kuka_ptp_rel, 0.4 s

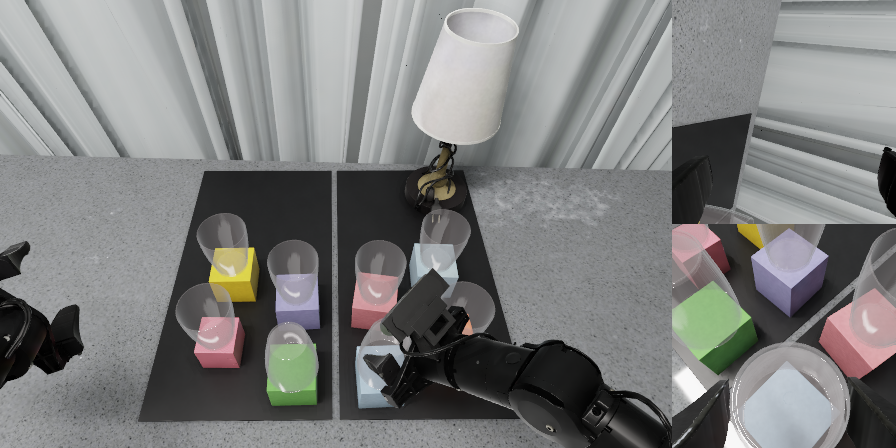R joints 44 64 -59 2 43 1, 216 -65 162, 47 53 -71, 75 -66 0, 64. L joints 24 45 -47 -20 31 -82, 252 369 237, 92 21 -34, 28 25 93, 99. Camera -22 4 699, 63 1 -77, 1 -100 0

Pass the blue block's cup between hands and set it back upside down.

R: PTP_REL {A1 0.30, A2 -0.13, A3 3.46, A4 -0.07, A5 -3.29, A6 0.13}
R: GRIP(59.6)
L: GRIP(99.8)
